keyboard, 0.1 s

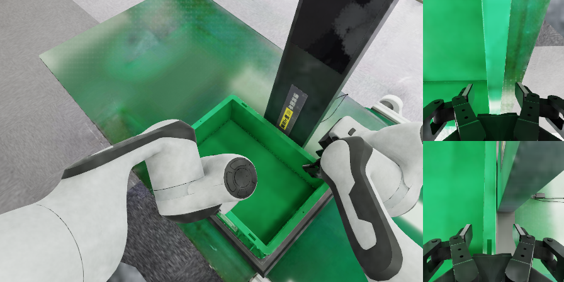R 290 723 334, -29 91 31, 71 -2 71, 57. L -61 726 291, -34 87 36, -71 2 -70, 57. Camera 871, 0 88 48, 100 0 0

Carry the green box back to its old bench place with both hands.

R> x1
